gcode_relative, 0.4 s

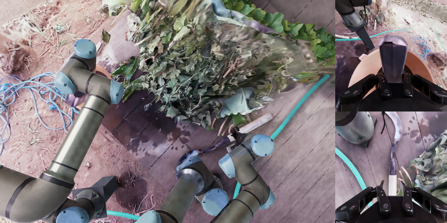R 234 -463 106, 0 0 -100, 93 36 0, 53. L 555 207 145, -30 34 -89, 74 67 1, 50. Camera 350 -148 1195, 6 -1 -100, -13 -99 0

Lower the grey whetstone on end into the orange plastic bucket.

T1 G91 G1 X0.0 Y0.0 Z0.0 A0.0 B0.0 C0.0 S52.4
T2 G91 G1 X-0.6 Y0.2 Z-9.6 A0.0 B0.0 C0.0 S9.8
